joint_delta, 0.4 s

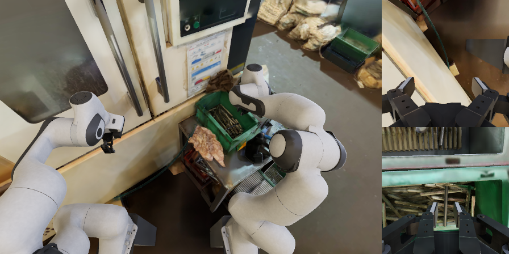R joints -45 23 46 -110 -23 124 25, 611 -337 204, 0 -4 -100, -84 -54 2, 25. L joints -1 -41 1 -154 0 113 45, 331 304 314, 2 -1 -100, -100 0 -2, 85. Camera -84 -48 1138, 53 0 -85, 2 -100 1

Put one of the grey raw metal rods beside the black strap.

R508508490421493590552501
